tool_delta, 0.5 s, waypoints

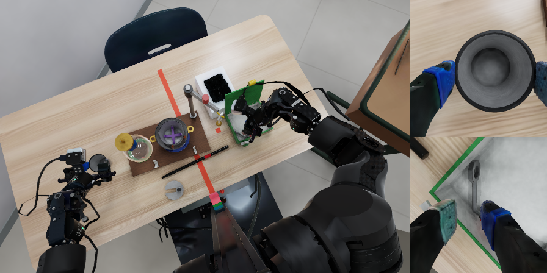R 144 709 171, -33 93 -17, 35 29 89, 18. L -361 691 49, -8 83 56, 99 0 13, 62. Camera 770, 0 98 20, 100 0 0

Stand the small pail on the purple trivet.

R500500499500500499501 L567571369500500500478
